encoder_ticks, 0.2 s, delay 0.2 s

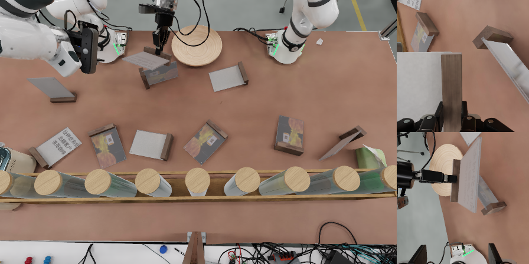R joints 16 -6 -3 -105 24 67 -55, 337 -321 444, -58 26 -77, 74 -22 -63, 75. L joints -70 20 -15 -104 55 131 -7, 195 -162 268, 57 -25 -79, -74 26 -62, 24. Camera 874 19 1046, -35 0 -94, -1 100 0
2230,1975,2015,855,2323,2816,1423,75,1254,2274,1873,861,2670,3537,1965,24

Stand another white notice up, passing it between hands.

2241,2068,2026,933,2365,2803,1506,75,1233,2296,1882,908,2721,3506,1969,0
